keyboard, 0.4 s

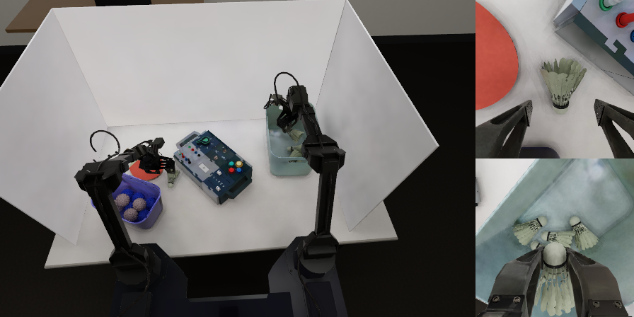R 218 853 721, 0 100 0, 68 0 73, 24. L -318 976 575, 24 96 14, 96 -22 -16, 69. Camera 1054, 0 83 55, 100 0 0

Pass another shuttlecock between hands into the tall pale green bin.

R> f1 z39 L> d2 f4
